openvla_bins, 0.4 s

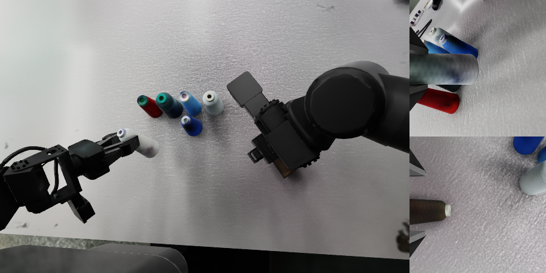R 148 18 568, 14 11 98, 81 -58 -5, 66. L -181 8 597, 63 -40 67, -78 -26 57, 37. Camera 698, -17 -16 -97

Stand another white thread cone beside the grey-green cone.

136 129 127 102 146 127 162 139 123 127 165 106 166 0
